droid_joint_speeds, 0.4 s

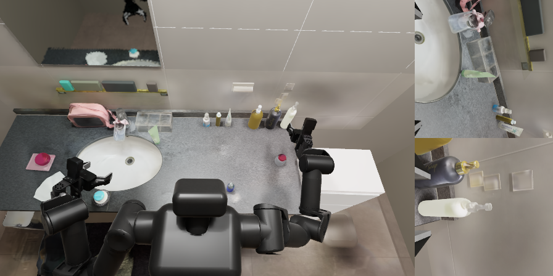R joints -8 -40 -19 -108 -49 56 -10, 552 -488 225, 88 -12 -46, -14 -99 -1, 62. L joints 33 26 75 -153 24 72 -69, 255 426 298, 75 -31 -58, -39 -92 -1, 107. Camera -96 -19 1235, 48 0 -87, 3 -100 2

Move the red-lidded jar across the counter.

[0.07, 0.00, -0.10, -0.11, -0.05, 0.07, -0.03, 0.34, 0.00, 0.00, 0.00, 0.00, 0.00, 0.00, 0.00, 0.00]
